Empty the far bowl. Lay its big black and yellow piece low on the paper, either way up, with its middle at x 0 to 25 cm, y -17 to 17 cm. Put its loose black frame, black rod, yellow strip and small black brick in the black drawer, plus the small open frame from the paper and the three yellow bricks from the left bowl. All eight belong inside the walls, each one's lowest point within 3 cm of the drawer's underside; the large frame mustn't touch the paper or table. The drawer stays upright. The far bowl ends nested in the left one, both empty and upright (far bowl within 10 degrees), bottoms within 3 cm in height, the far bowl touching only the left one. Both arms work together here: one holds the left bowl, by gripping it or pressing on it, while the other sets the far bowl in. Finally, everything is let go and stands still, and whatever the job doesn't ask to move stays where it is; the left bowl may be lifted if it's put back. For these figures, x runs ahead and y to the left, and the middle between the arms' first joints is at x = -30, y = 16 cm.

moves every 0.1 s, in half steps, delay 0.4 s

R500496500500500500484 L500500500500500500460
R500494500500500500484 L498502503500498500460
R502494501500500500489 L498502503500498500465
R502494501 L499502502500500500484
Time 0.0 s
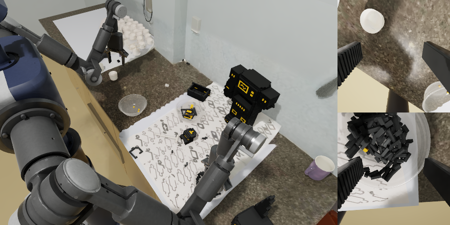C549 R550722343497600495553497415075e520688295 L430710518492600498597507477074e407685475

R502494501501498498486e510488485
R502496501501498498485e513488482
R502496497498498499490
R501496498 Le492504511
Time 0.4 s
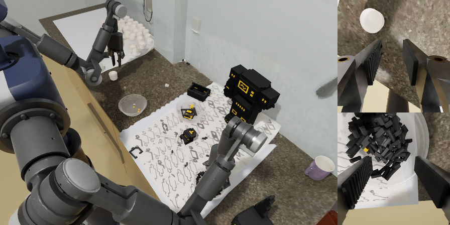C549 R550721342497600495553497415056e520688295 L430710518492600498597507477026e407685475

R502496501 Le491504513
R502496501
Re508490486
R500498500501500498485e510488482
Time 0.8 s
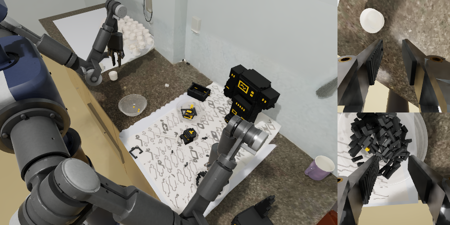C549 R550720343497600496553498415040e522686293 L430710518492600498597507477026e407685475

R502496497500500497485
R503498500498498499490
R502498501
R500496500
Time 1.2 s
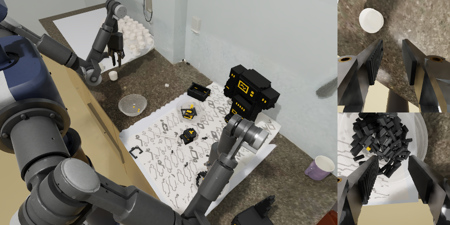C549 R550719343497600496553498415038e523685293 L430710518492600498597507477026e406685477

R500496500e509490487
Re509488484
R504500498
Le494502508
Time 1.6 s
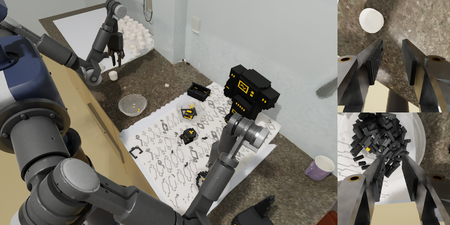C549 R550718343498600495553497415024e524684292 L430710518492600498597507477026e406685477

Le494502508
hold
hold
hold
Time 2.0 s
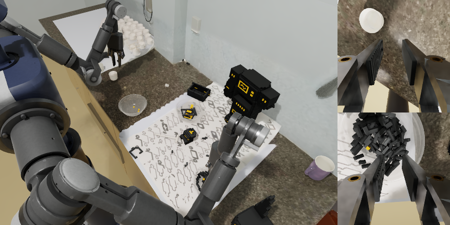C549 R550717343497600495553497415024e525682290 L430710518492600498597507477026e406685477

R486506512e495504507
R452520545499498504500e485514531
R405534585500492510500e473524564
R359538619499488512500e458530592
R322534637498484510500e444528615
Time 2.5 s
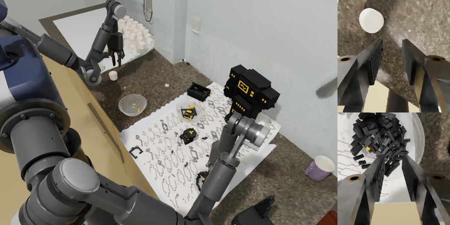C549 R550717343498600495553497415024e525683292 L430710518492600498597507477026e406686478

R295524637499480509500e432522626
R283508627499480504500e424514627
R286494607502480501500e421504620
R300486585504478498500e420496608
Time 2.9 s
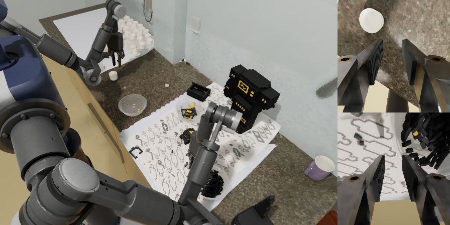C549 R527724361492599493557499418024e518687305 L430710518492600498597507477026e406686478

R328480561505480496500e427490591
R372480540505484496500e443488568
R424486522504490498500e464492541
R469494510e486496517
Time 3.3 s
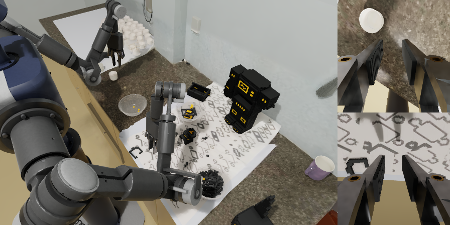C549 R484726385490599492566500425024e504689329 L430710518492600498597507477026e406686478

R493498503
hold
hold
hold
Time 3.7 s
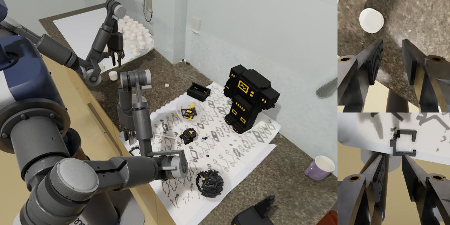C549 R461723393493600494572500431024e493688341 L430710518492600498597507477026e406686478

R504530505e499510487
R515586510e499530460
R519598504e498534454
R510552492e498518474
R502514494
hold
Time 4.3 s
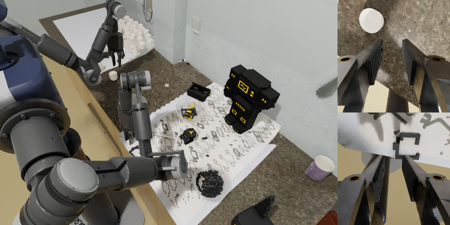C549 R462728395494600495573501431024e493689340 L430710518492600498597507477026e406686478

hold
hold
R497506500
R496512499
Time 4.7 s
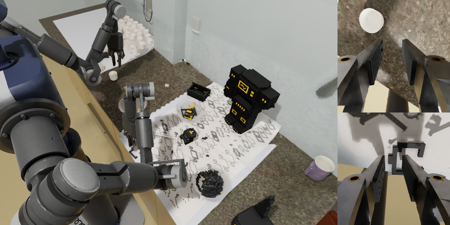C549 R464738395493600494572500431024e493693335 L430710518492600498597507477026e406686478

R497512498
R498512499
R500510500e516492499
R501506498e518490498
R504502498
hold
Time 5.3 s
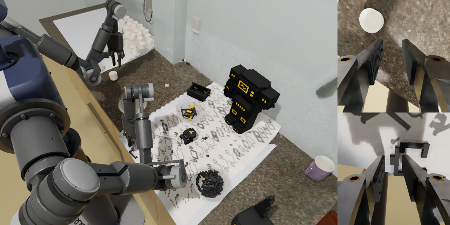C549 R463739395493600494572501431024e493693334 L430710518492600498597507477026e406686478

R500500500500500500495
R500500500498500499495
R500500500500500500494
R500500500500500500494
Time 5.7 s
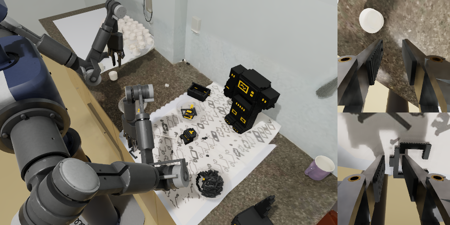C549 R463741395494600494572500431024e495693333 L430710518492600498597507477026e406686478

R501500498500500500494
R500500500500500500494
R500500500500500500495
R499500502500500500495
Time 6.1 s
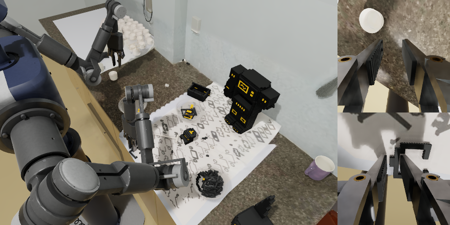C549 R463741395494600493572500431016e495693334 L430710518492600498597507477026e406686478

R502500501500500500495
R500488500500500500507
R500478500
R500476503
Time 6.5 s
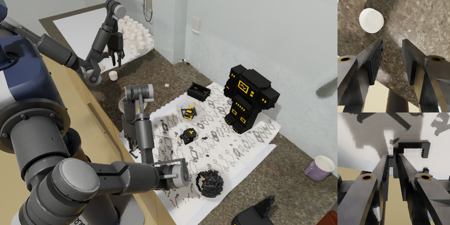C549 R463741395494600493572500431011e495692334 L430710518492600498597507477026e406686478

R500474503
R500474503e519480511
R500474503e522478510
R506474502
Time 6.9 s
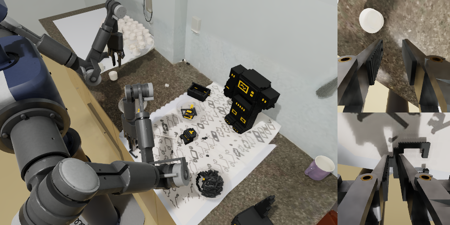C549 R464738394494600493572499431011e496691335 L430710518492600498597507477026e406686478

R502474501
R500486500
R500496503
hold
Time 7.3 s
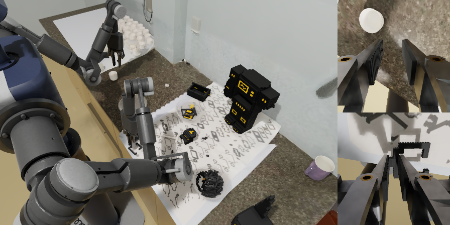C549 R463733395494600493572500431011e497688337 L430710518492600498597507477026e406686478

hold
R502500511503500500500e499498502
R507498542509502501500e500494507
R517494580517504504500e500490514
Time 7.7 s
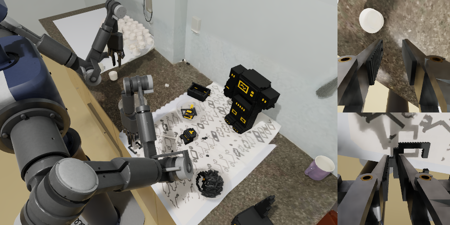C549 R464731394494600493572500431011e498687338 L430710518492600498597507477026e406686478

R535490614522506503500e500484522
R554486643527508504500e499478529
R573478661532508503500e500474532
R594470670536510498500e500472532
R611464670536510494500e499468536
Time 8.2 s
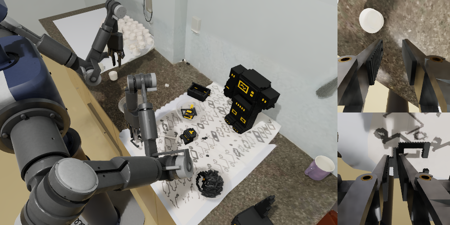C549 R466730407492600502571507430012e498686340 L430710518492600498597507477026e406686478

R625460663536508491500e499466536
R636458648536506486500e498464535
R638456630533506484500e497464532
R633462610527506482500e496462534
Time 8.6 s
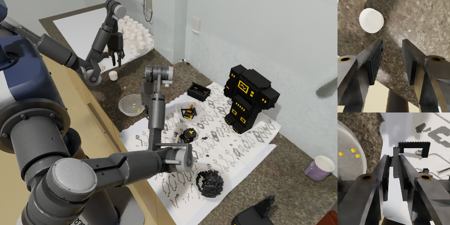C549 R487724447495595532567527431012e498679348 L430710518492600498597507477026e406686478

R622466590522504479500e494462533
R611472572518502481500e495466528
R589476554514502483500e496470524
R569484541510502485500e497476518
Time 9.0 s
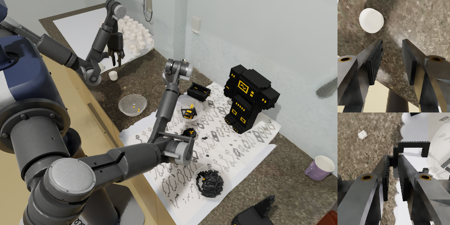C549 R514717474506585552569535436011e497673354 L430710518492600498597507477026e406686478

R548488529508500489500e497480515
R527492517505500493500e499488509
R507498505e499494504
hold
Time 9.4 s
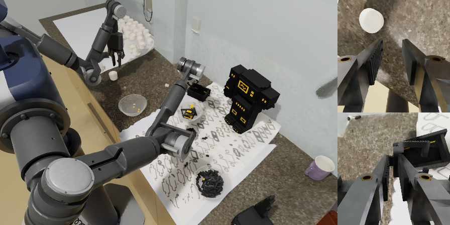C549 R536711489519575563573532440011e496667359 L430710518492600498597507477026e406686478

hold
hold
hold
R498520503e511496495
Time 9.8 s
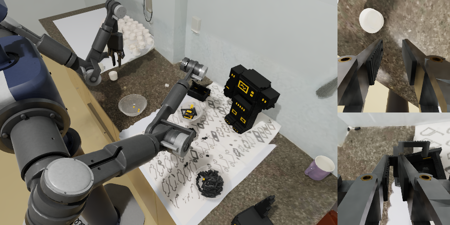C549 R541709492522573565574531440011e497664360 L430710518492600498597507477026e406686478

R498558503e527494482
R506570495e531494480
R511540488e517496490
R505512493
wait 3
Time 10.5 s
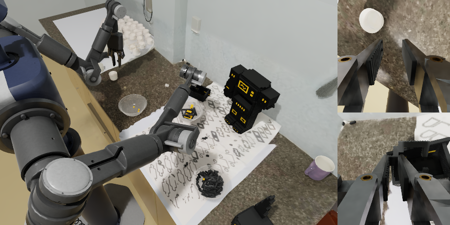C549 R542720491522573565574531440011e500664358 L430710518492600498597507477026e406686478

hold
R511500505
R521502512
R518502510
R510512507
R510522507
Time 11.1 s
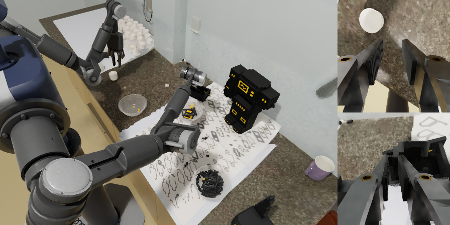C549 R543720492522573565575530441011e501663358 L430710518492600498597507477026e406686478

R503528502
R498528499
R498522499e502492501
R498522499e502490504
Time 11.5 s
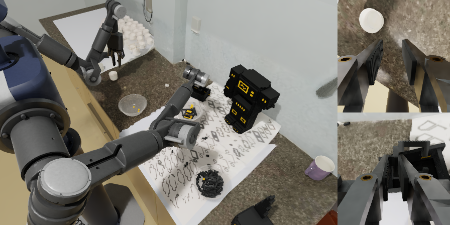C549 R545721494523573565575530441011e500659360 L430710518492600498597507477026e406686478

R504526498
R501520498
R498516499
R500520500
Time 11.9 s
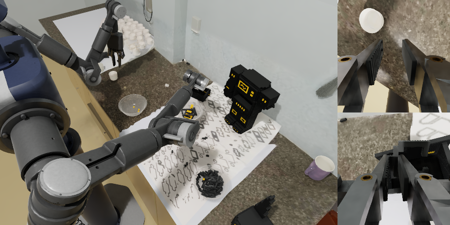C549 R545726494522572565574531441012e500658361 L430710518492600498597507477026e406686478

R497514500499500502514
R498504499499500502511
R500498500500500500507
hold
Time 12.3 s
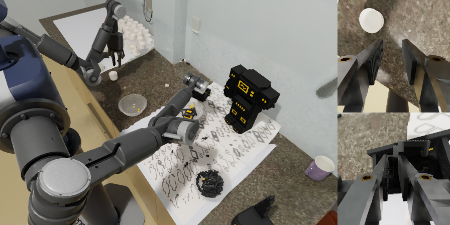C549 R546730494523572565575530441012e499658362 L430710518492600498597507477026e406686478

hold
hold
R499490494
R496480488
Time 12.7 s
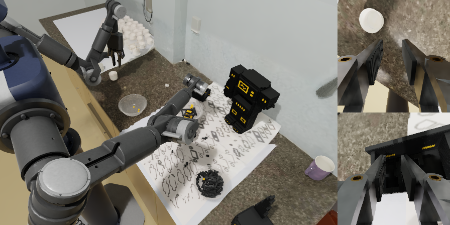C549 R546731494522573565574531440021e499657363 L430710518492600498597507477026e406686478

R499484494
R502486497
R501476498
R503480500
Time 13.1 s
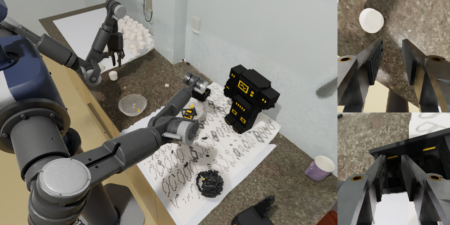C549 R545729494522573565574532440021e499658362 L430710518492600498597507477026e406686478

R502480501
R500476500
R500480500
R502480501501500498495
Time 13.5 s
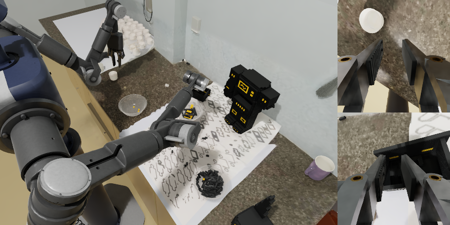C549 R545726493522573565574532440021e501660359 L430710518492600498597507477026e406686478

R502474501500500500495
R500482500e514484498
R502492501e509490497
R506498499
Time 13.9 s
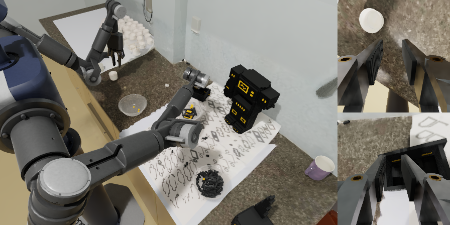C549 R545722493522573565574532440021e502659359 L430710518492600498597507477026e406686478

hold
hold
hold
R495502497499502502500e500500500
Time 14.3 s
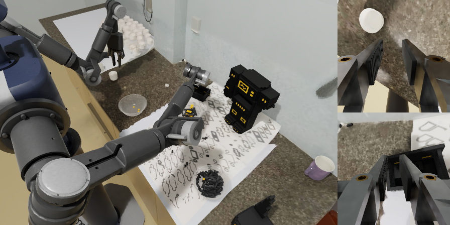C549 R545718493522573565574531441016e504657359 L430710518492600498597507477026e406686478

R488504489494504505500e500496503
R479508478489508512500e501488506
R470508467486514517500e500482507
R464510453477518518500e499476512
R461504444475524519500e497470515
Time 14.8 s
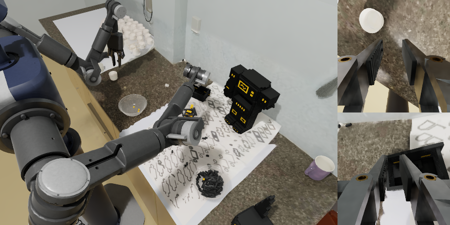C549 R544719492522574564573532439016e504657359 L430710518492600498597507477026e406686478

R461498434473528518500e498470513
R469494422471532514500e499470512
R472486417472536512500e499468512
R477480418473534508500e498470510
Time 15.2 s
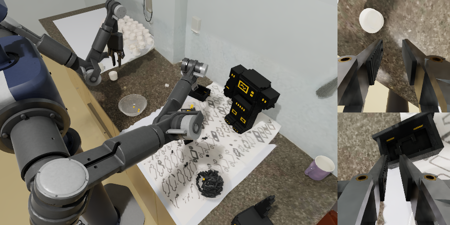C549 R537722483518585550559531426016e504653361 L430710518492600498597507477026e406686478

R483476420473534503500e496470512
R484474425477532501500e496472509
R489474439482528497500e498478506
R496478453485522497500e497484505
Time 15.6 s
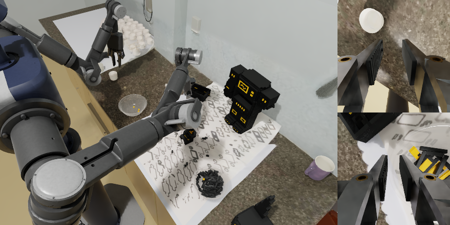C549 R530721464517595525533518408016e503647363 L430710518492600498597507477026e406686478

R497486473491510499500e497490505
R496494492e503498500
hold
hold
